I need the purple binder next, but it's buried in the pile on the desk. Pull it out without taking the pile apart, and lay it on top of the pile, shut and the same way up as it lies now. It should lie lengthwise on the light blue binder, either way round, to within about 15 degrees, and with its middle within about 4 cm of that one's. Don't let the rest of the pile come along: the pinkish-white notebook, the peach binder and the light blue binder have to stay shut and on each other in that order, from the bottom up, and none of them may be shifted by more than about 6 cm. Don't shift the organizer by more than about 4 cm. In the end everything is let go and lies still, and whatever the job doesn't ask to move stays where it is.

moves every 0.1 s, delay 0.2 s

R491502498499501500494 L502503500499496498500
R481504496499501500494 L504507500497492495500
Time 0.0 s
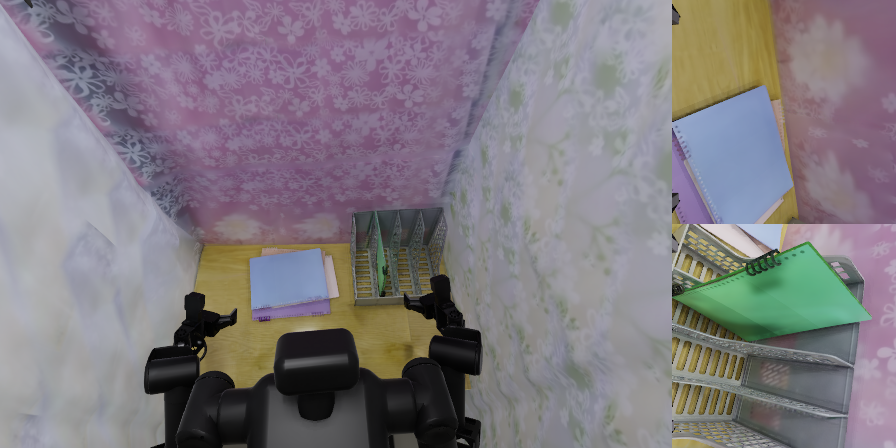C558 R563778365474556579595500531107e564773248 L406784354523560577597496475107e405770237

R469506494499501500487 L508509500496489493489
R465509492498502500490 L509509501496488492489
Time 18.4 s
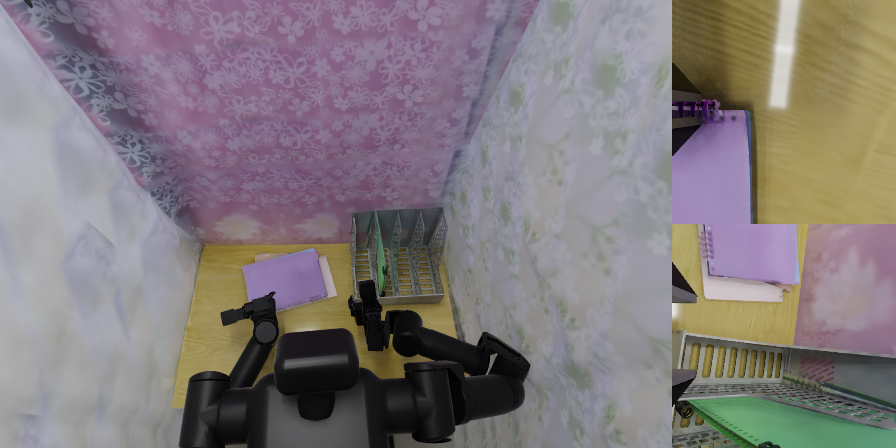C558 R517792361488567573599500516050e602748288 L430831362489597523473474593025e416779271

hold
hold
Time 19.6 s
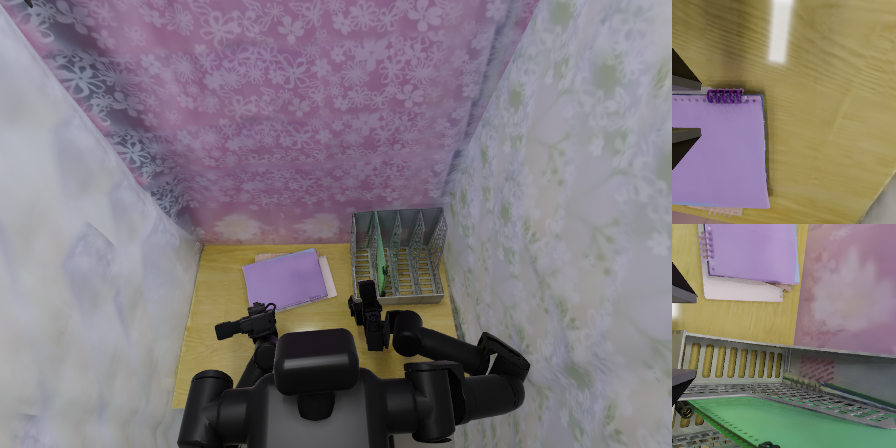C558 R517792361488567573599500516050e602748288 L431804351482586547476450583029e417779253

L501497495e507499492
L500501498
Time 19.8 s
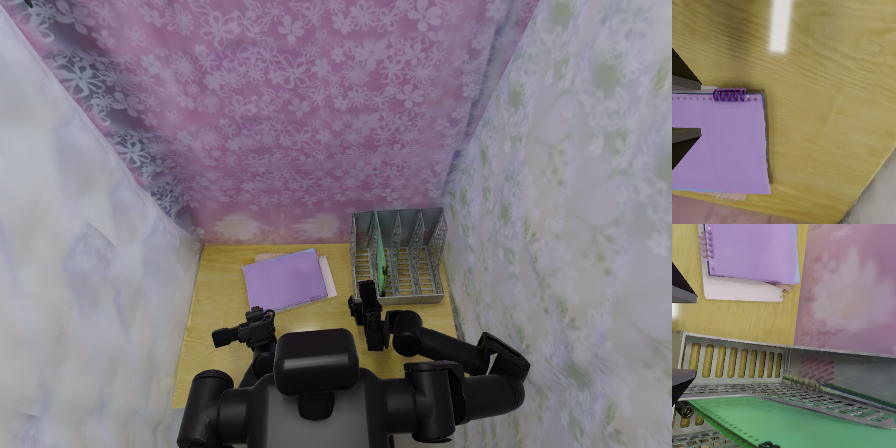C558 R517792361488567573599500516050e602748288 L431800349482585550477447581029e417778250

hold
hold
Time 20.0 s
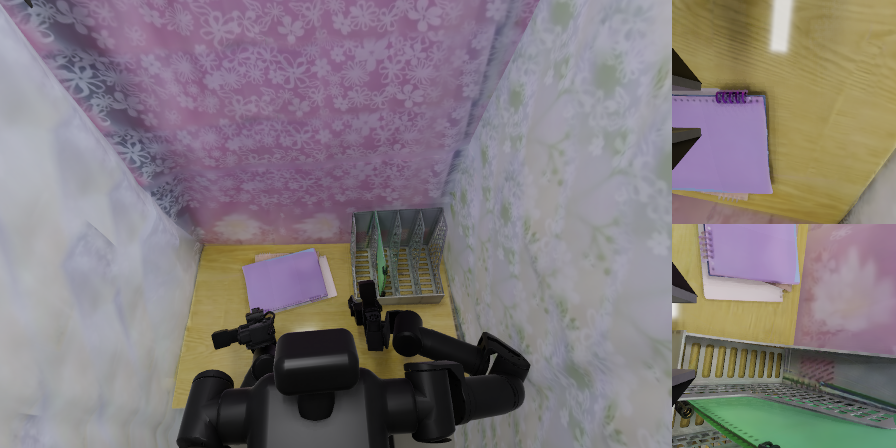C558 R517792361488567573599500516050e602748288 L431801348482585550476447582029e418778249

hold
hold
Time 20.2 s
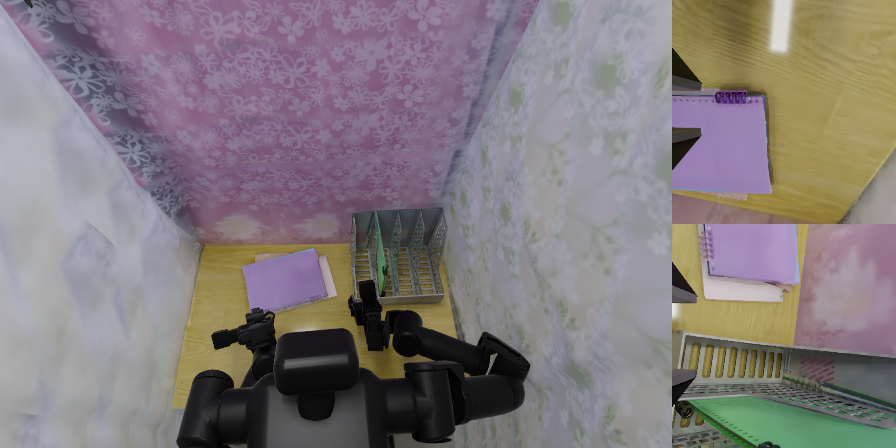C558 R517792361488567573599500516050e602748288 L431801348482585550476447582029e418778248

hold
hold
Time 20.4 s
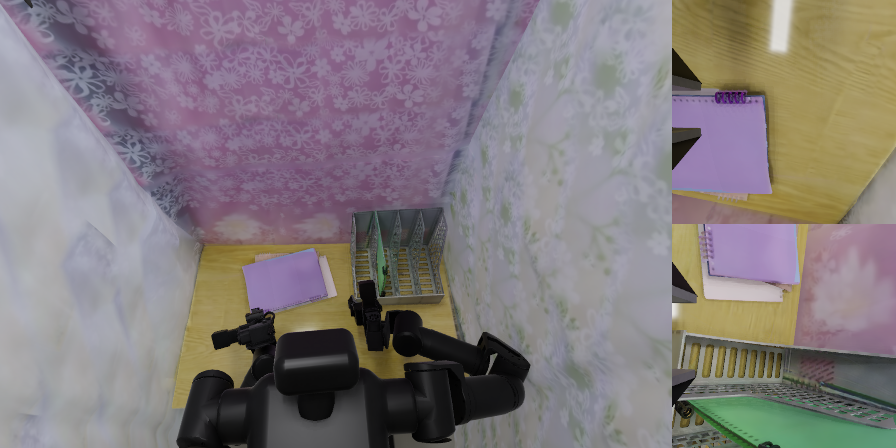C558 R517792361488567573599500516050e602748288 L431801348482585550476447582029e418778248

hold
hold
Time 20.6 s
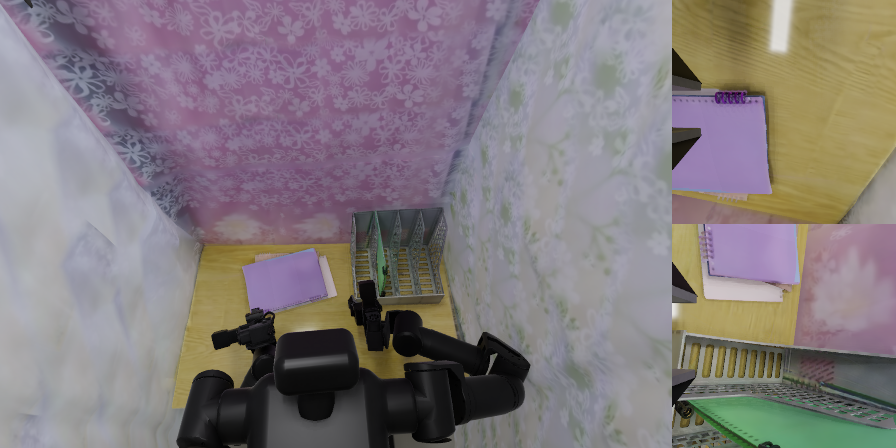C558 R517792361488567573599500516050e602748288 L431801348482585550476447582029e418778248

hold
hold
